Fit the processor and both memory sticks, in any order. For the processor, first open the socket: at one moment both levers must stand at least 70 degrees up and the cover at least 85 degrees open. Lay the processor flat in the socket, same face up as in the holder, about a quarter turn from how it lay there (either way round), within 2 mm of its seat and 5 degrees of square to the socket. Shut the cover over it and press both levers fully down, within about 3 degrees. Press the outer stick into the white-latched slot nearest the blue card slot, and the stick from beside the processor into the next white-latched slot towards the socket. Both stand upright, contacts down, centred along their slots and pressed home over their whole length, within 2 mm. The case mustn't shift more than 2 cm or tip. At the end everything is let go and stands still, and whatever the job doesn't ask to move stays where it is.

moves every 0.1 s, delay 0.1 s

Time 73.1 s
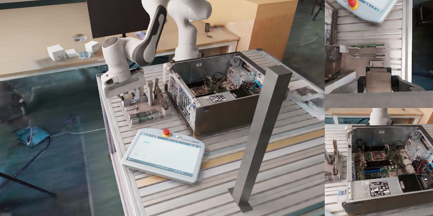C536 R458672509517598503409517462043e513555583

R532428523505490500500
R546427528504484501500
R540445527504488501500
R543460530503486501500
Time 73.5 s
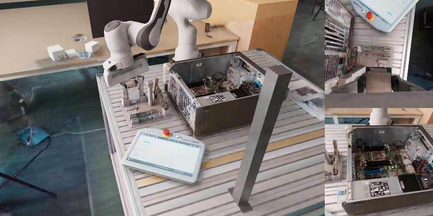C536 R464655510517598507413518453043e517547591

R544473533503484500500
R542481533504483500500
R546485533503481500500
R548486533503479500500
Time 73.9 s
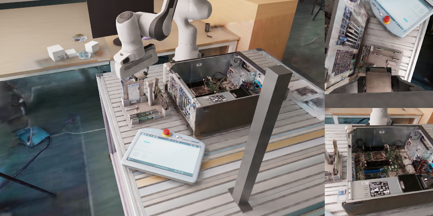C536 R475649514515598510421518441043e522540599

R545487531502481500500
R546488531501480501500
R546489532501479501500
R541490530500481502500
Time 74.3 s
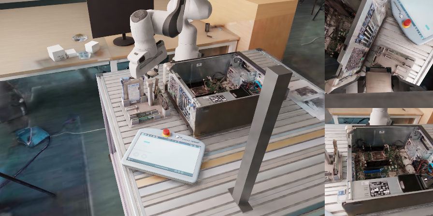C536 R488648519514598515435520427043e525537604

R543491530500480502500
R544491530500480502500
R540492529500481502500
R541492529500480502500
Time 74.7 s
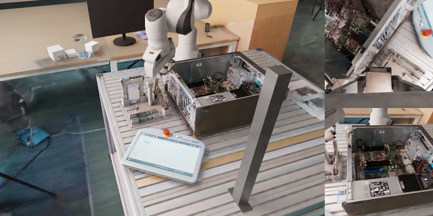C536 R500647524511598518450521416043e529534610

R542492529499479501500
R538492528499481501500
R540492528499480502500
R541492529499479502500
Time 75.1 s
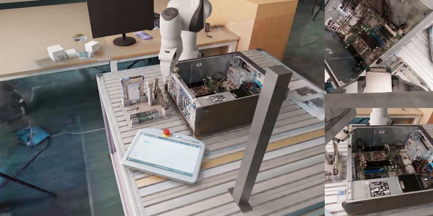C536 R513647528508598520468521408043e531532615

R537493528499481502500
R539493528499480502500
R539493529499479502500
R535493527499481502500
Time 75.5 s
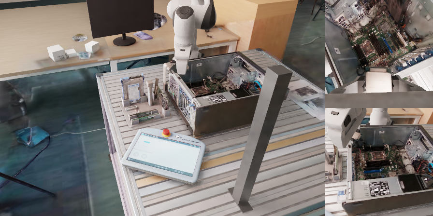C536 R525647533504598521486522403043e534530620

R537496528499480502500
R537498528499480502500
R534500527499481502500
R532507527499481502500
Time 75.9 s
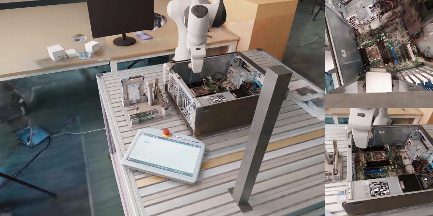C536 R538647537500598522505522403043e536529624

R530515527499482502500
R530521528499481502500
R522530527499485502500
R515538524499488502500
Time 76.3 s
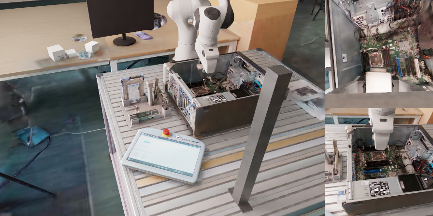C536 R548652543497598521522521405043e538529625

R508544520500491502500
R502537516500494502500
R499539514500496502500
R497541513500497502500
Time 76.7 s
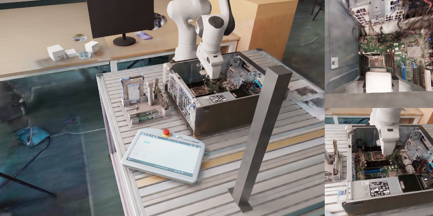C536 R552663547495598520530520407043e540531620

R496541513500497502500
R496540514501498502500
R496535513
R495529512
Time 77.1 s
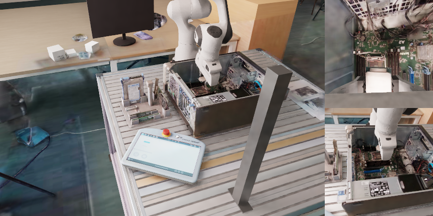C536 R552675550495598520532520407043e541533611

R495520509
R495515509
R494512508
R494511508
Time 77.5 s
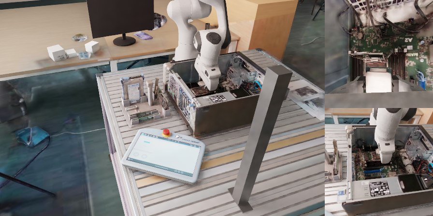C536 R552682551495598521532521408043e542536604

R494510508
R493510509
R493510509499501503500
R493510509499501503500
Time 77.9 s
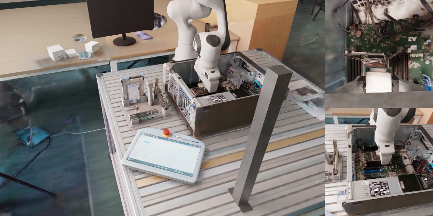C536 R552685552495598520533521408043e542537602

R493507508499501503500
R494504507500502503500
R494502506500502503500
R494500505500502503500
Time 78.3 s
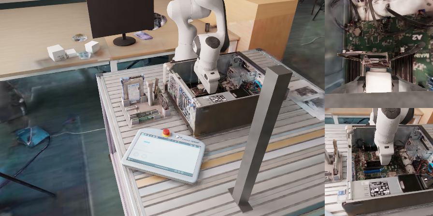C536 R552687553495598520533521408043e542539600

R494499505499501503500
R494499504499501503500
R495499505
R498499504
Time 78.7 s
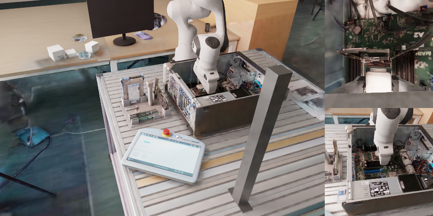C536 R551688553494598520533521408043e542539600

R500498503
R502497502
R501497501
R500497500
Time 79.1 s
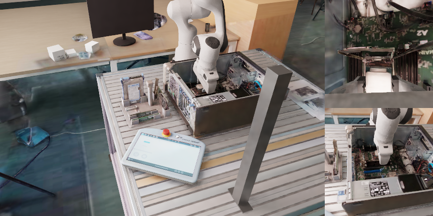C536 R550688554493598520532521408043e542539600

R499497500
R499497500
R500498500
hold
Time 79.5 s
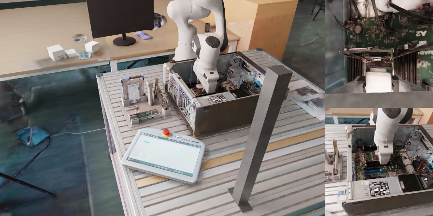C536 R550687554492598520532521408043e542538600

hold
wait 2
R500503501
R500505502
R500508503
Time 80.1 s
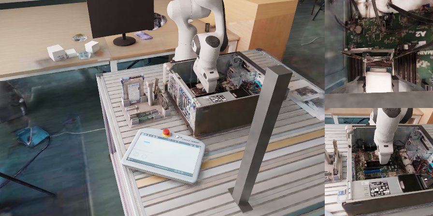C536 R550687554492598519532521408043e542538601

R500510504
R500511502
R500512501
R500512499
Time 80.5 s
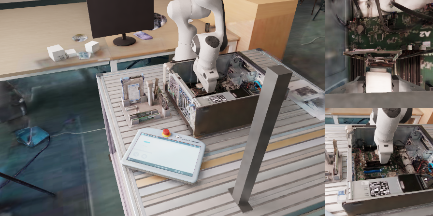C536 R550688556492598520532521408043e542538600

R500512498
R500511498
R500510497
R500509497
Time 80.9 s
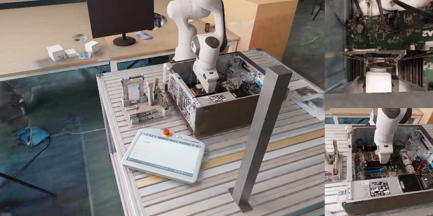C536 R550689556492598520533521408043e542539599

R500508497
R500507497
R500505497
R500503496
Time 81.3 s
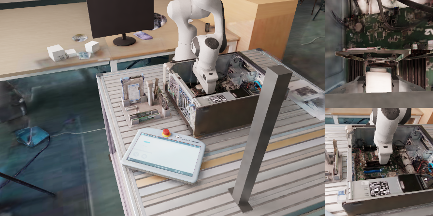C536 R550690556493598520532521408043e543540598

R500501497
hold
hold
hold
